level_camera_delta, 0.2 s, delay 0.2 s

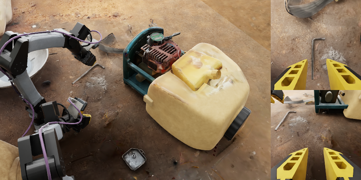R -225 902 537, 49 55 68, 81 -1 -59, 34. L -241 883 846, 23 91 33, 80 1 -60, 41. Camera 986, 0 80 60, 100 0 0

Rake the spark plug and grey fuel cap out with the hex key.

R501498495500502499501 L502508521500506499501
